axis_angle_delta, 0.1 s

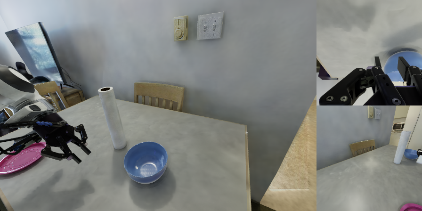R 419 -77 107, 9 -68 -73, 99 10 3, 32. Camera 286 -468 429, 76 47 -45, 49 -87 -8

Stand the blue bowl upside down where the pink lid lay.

position: 0.3 -4.4 0.4; rotation: -0.91 0.04 0.41 6.0; gripper: 3.1
